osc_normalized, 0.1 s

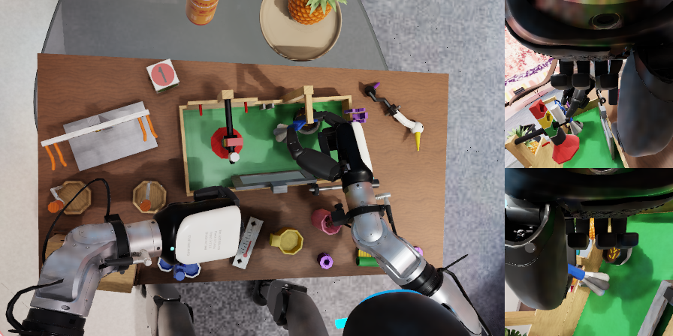R 362 -29 251, 43 74 -51, -77 60 21, 13, tips -30 -81 202, -27 -111 211, -11 -72 124, 12 -75 124, 33 -86 130. L 211 116 315, 19 -36 -92, -14 -93 34, 32, tips 3 78 200, 4 127 207, 10 76 122, 32 81 120, 54 87 122. Camera 314 189 1016, -4 -18 -98, 3 -98 18

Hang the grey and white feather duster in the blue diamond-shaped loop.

[0.001, 0.000, -0.015, 0.000, 0.000, 0.000, 1.00, 0.000, 0.000, 0.000, 0.000, 0.000, 0.000, 0.000, 0.000, 0.000, 0.000, 0.000, 0.000, 0.000, 0.000, 0.000, 0.000, 0.000, 0.000, 0.000, 0.000, 0.000, 0.43, 0.000, 0.000, 0.000, 0.000, 0.000, 0.000, 0.000, 0.000, 0.000, 0.000, 0.000, 0.000, 0.000, 0.000, 0.000]
